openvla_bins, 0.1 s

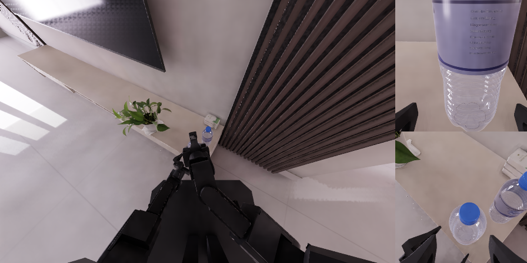R -20 70 502, -20 -32 93, 97 -21 13, 47. L -51 154 671, 47 -72 51, 88 41 -23, 86. Base. Camera 713, 0 -50 -87

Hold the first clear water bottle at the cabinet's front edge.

128 128 129 128 127 128 122 129 128 130 127 128 128 223 128 128 128
